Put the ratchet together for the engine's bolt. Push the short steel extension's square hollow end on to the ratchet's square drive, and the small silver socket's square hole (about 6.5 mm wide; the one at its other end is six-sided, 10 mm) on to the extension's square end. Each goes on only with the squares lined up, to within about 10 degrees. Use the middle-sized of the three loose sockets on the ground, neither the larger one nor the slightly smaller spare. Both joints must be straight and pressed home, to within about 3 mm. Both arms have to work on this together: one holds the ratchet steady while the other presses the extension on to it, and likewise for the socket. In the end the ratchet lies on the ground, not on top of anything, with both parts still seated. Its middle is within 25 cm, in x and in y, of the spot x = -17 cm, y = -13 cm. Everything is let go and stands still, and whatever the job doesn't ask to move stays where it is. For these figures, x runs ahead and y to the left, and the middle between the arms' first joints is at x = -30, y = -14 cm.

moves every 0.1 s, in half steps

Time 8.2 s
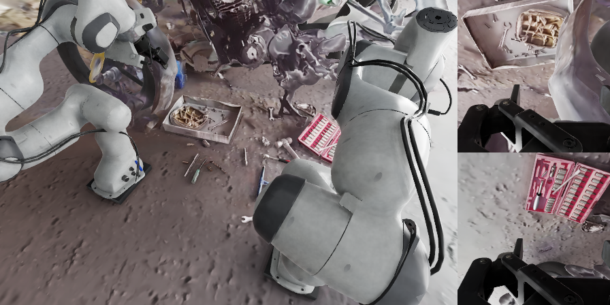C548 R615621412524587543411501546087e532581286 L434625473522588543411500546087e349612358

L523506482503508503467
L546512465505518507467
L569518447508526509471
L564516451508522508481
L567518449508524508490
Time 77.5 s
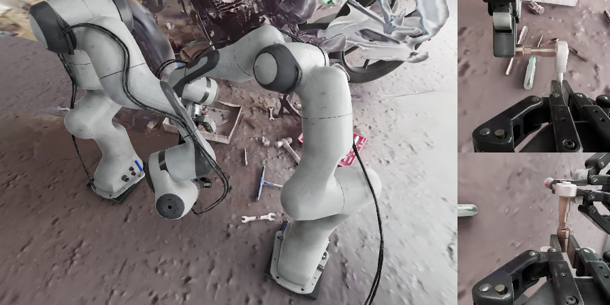C548 R457689403490556418495417444014e538581396 L471695396508567574599500489007e416559408

hold
R498502501
R498504501
R498504501
R498504501
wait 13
R499498503
R499496503
R499496503
R501496502
hold
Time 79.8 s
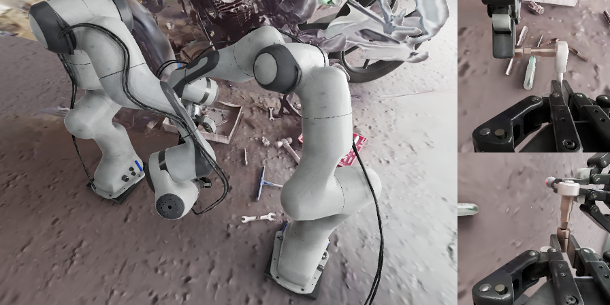C548 R457689404490556418495417444014e538581396 L471695396508566574599500489007e416559408

R504498500
R506498499
R506498499
R506498499
R506496499
R508496499
R507496497
R507498497
R507498495
R507500495
R507500495
R506500498
R506500498
R506500499
R506500499
R506500498
R506500498
R505500496
R506500498
R504500498
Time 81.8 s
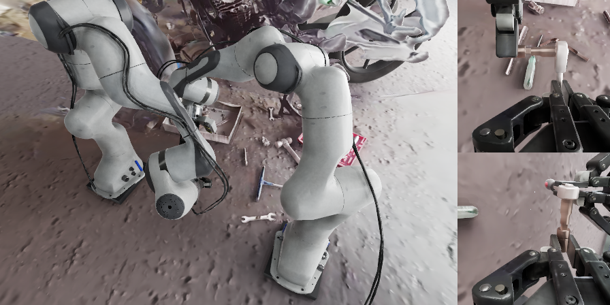C548 R458689404490556418496417444014e539581396 L471695396508567574599500489007e416559408

hold
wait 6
R504502500
R506502499
R509502501
R511502500
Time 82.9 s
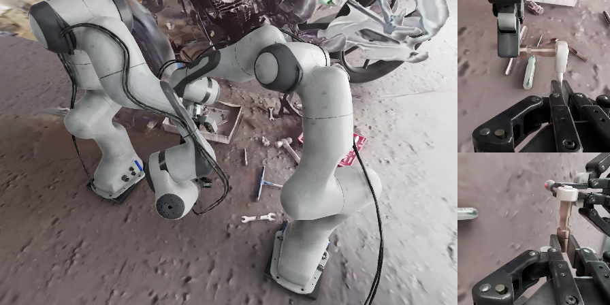C548 R459689403490556418496417444014e539580396 L472694396508567574599500489007e416559408

R514500498
R516500497
R511500500
R511500500
R509500501
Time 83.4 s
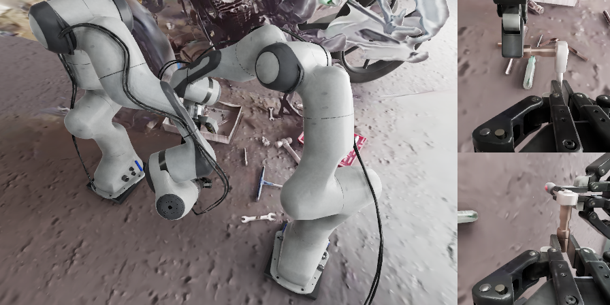C548 R460689403490556418496417444014e539580395 L472694396508567574599500489007e416559408

R509500501 L499502503
R509500501 L499502503
R509500501 L499502503
R509500501
R509500501 L499502503
R509500501
R509500501 L497502503
R509500501 L497502503
R509500501 L497502503
R509500501 L497502503
R504500500 L497502503
R500500500 L497502503
R500500500500500500525 L497502503
R500500500500500500525 L497502503
R500500500500500500525 L497502503
R498500501500500500517
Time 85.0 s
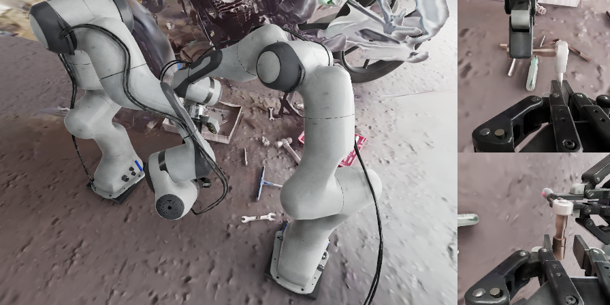C548 R461689403490556418495417444034e540579395 L470695397508566575599501489007e416559407

R492500501500500500509 L507496495
R489500500 L508496494
R489500500 L508496494
R489500500 L508496494
R489500500 L508496494
R490500502 L507496495
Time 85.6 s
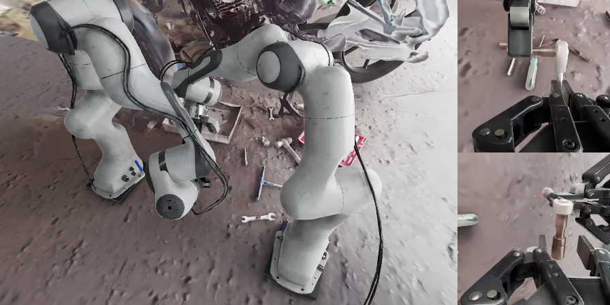C548 R461689403490556418496417444039e540579395 L471695396508566575599501489007e416560407

R493500503 L505498496
R493500505 L502498499
R497486529500502500515
R501472554500502500515
R506460576499500498513
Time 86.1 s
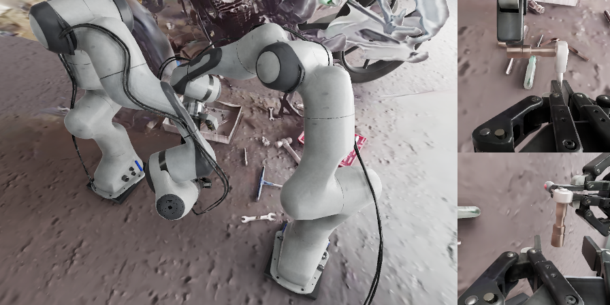C548 R459686406489558419497418442052e540579395 L471695396508567574599500489007e416559407

R510466568
R521478574507500497500
R531492578515502496500
R542496587523502492500
R538496569519502494500
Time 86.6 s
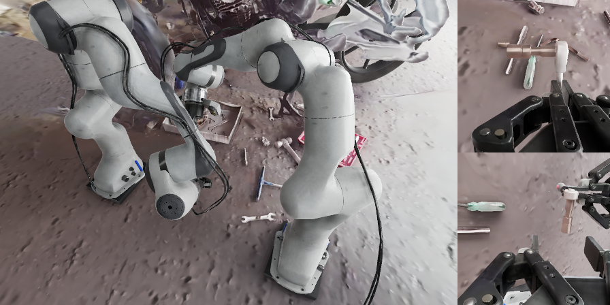C548 R463682420490564424496424436055e541579395 L471695396508567574599500489007e416559408

R540494572524502494500 L501510497489500500493
R543494575528502494500 L505518491479500502493
R547494584532502493500 L505524491471500504493
R542494567526500495500 L504518498476500504493
R529496542516500497500 L506524498469502504493
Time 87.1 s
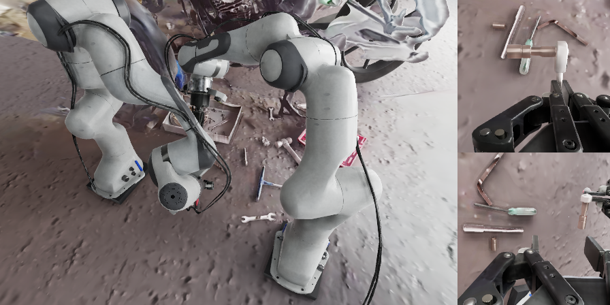C548 R469680434492576435493435425055e542577394 L473699393508576564599499490007e414558410

R518500521508500499500 L505530491459502507493
R513506510 L505538487451502508493
R512508508 L508540488449502509493
R512508508 L510552487451502508493
R511508506 L507560486457502506493
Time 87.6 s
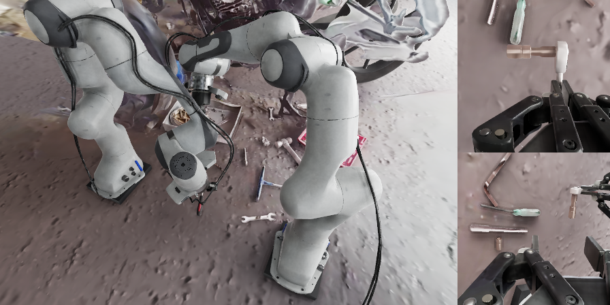C548 R470680435492577437492436423055e543576393 L476706389505592538599498489007e412557413

R509506505 L504562485466502506493
R507506501 L499554487475502507493
R506504499 L496552486483502507493
R503504497 L497548488488502507493
R503502497 L498546490492502506493
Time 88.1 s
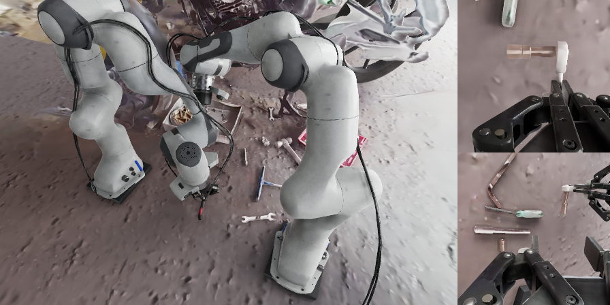C548 R471680436492577437493437423055e543576393 L476713387504597524599498490007e416558415

L499544494493502505493
L502540495495502504493
L503536497
L505534496
L507534495
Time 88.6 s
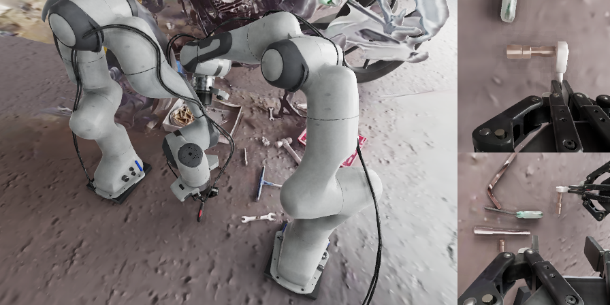C548 R471681436492577437493437423055e543576393 L476717387503598522599500488007e421560415

L507532495
L506528493
L506524493
L506520493
L506518493
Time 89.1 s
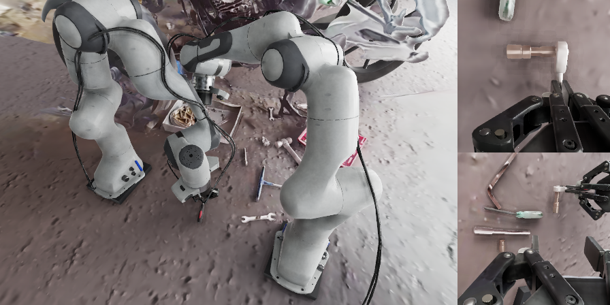C548 R471680436492577437493437423055e543576393 L476719387502598522599500489007e423561416

L506516493
L506516493
L504514494
L502512495
L500506496
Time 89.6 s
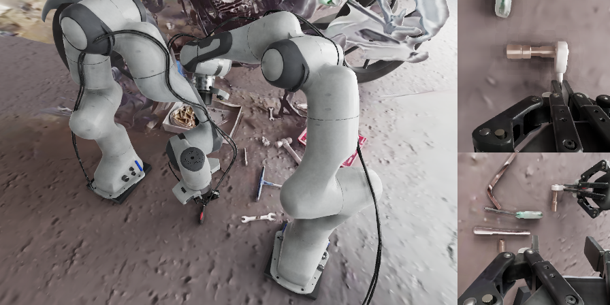C548 R471680436492577437493437423055e543576393 L476721387502598522599500489007e426562415

hold
hold
hold
hold
hold
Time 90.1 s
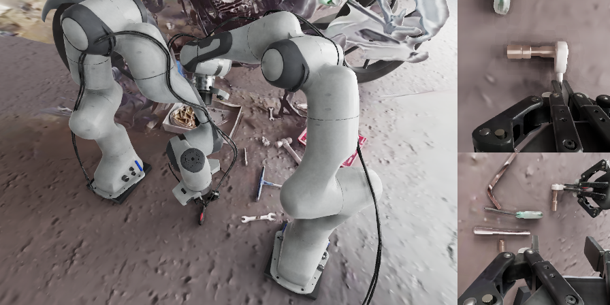C548 R471680436492577437493437423055e543576393 L476721386502598522599500489007e426562415

hold
hold
L500498504499500498523
L500498504499500498523
L499498503500500500521
L497498503500500500513
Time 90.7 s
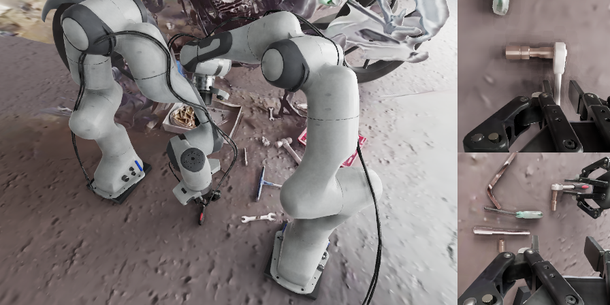C548 R471680436492577437493437423055e543576393 L477721386503598522599500489028e426562415

hold
hold
hold
hold
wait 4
L500474500500500500510
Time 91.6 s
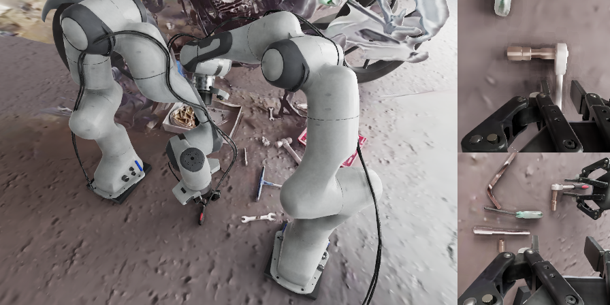C548 R471680436492577437493437423055e543576393 L476721387503598522599500489031e425562415

L502448499500500500510
L518416492500500500507
L533394490
L528414494
L516444497
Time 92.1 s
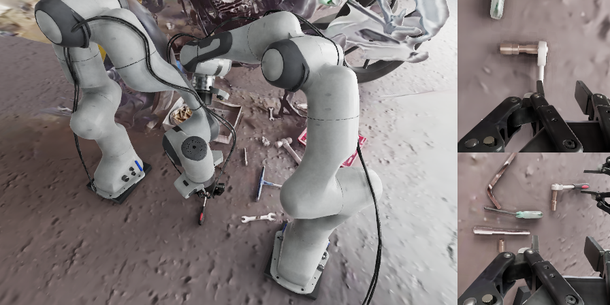C548 R471680436492577437493437423055e543576393 L481708385505598521599497490040e414557415

L504476498503504503500
L497496499501502508500
L493504499501502508500
L494504501501502508500
L497502497501502506500
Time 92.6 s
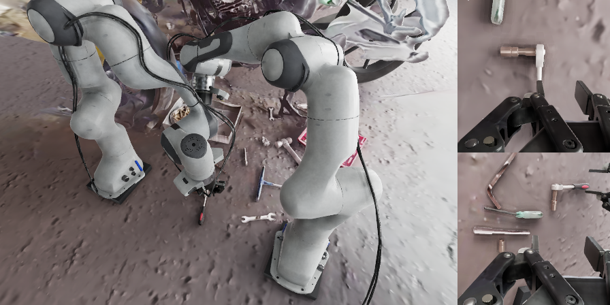C548 R471680436492577437493437423055e543576393 L481706385504597522599498489040e411557415

L500502496
L504502494
L507502495
L505502496
L503502497
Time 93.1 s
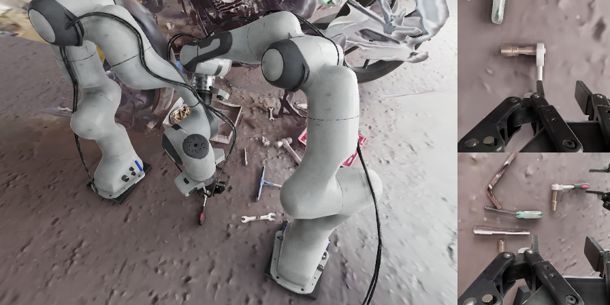C548 R471680436492577437493437423055e543576393 L481706385503598522599500488040e412557415

hold
hold
hold
hold
hold
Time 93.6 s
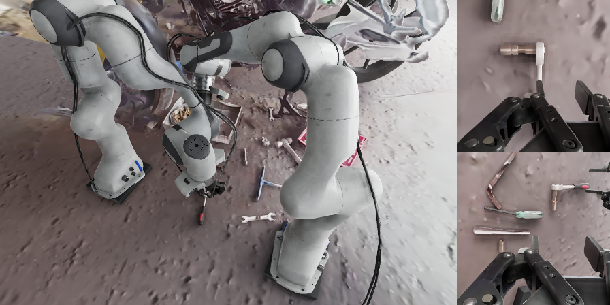C548 R471680436492577437493437423055e543576393 L481706384503598522599500488040e412557415

hold
hold
hold
hold
hold
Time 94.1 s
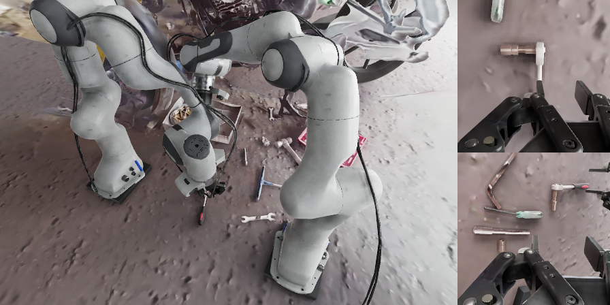C548 R471680436492577437493437423055e543576393 L481706384503598522599500488040e412557415

hold
hold
hold
hold
hold
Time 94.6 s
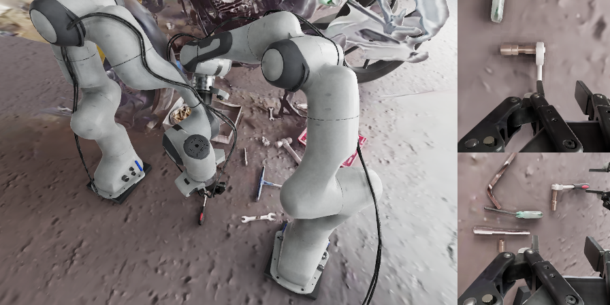C548 R471680436492577437493437423055e543576393 L481706384503598522599500488040e412557415

done
